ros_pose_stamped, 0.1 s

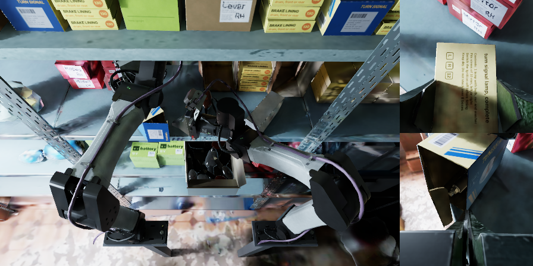R 294 114 62, 34 93 -11, 94 -35 -2, 0. L 377 247 100, 68 53 -51, 62 -79 0, 72. Camera -119 41 679, 52 -1 -85, 0 -100 1
right_pose: {position: {x: 0.2935, y: 0.1140, z: 0.0625}, orientation: {x: -0.617, y: -0.421, z: -0.542, w: 0.386}}
right_gripper: {position: 0.0000}
left_pose: {position: {x: 0.3765, y: 0.2470, z: 0.0999}, orientation: {x: -0.820, y: -0.282, z: -0.470, w: 0.163}}
left_gripper: {position: 0.0722}

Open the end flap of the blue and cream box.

right_pose: {position: {x: 0.2727, y: 0.1336, z: 0.0536}, orientation: {x: -0.627, y: -0.410, z: -0.549, w: 0.371}}
left_pose: {position: {x: 0.3761, y: 0.2404, z: 0.0919}, orientation: {x: -0.832, y: -0.273, z: -0.458, w: 0.154}}
left_gripper: {position: 0.0322}
